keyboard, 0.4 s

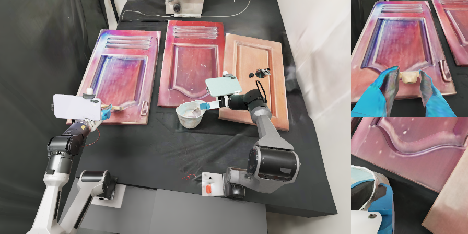R 125 791 489, -42 78 46, 90 28 35, 7. L -299 710 448, 8 57 82, 100 -1 -9, 24. Camera 883, -1 88 48, 100 1 0

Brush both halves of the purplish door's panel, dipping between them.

R> x2 L> d1 f13 w1 x24
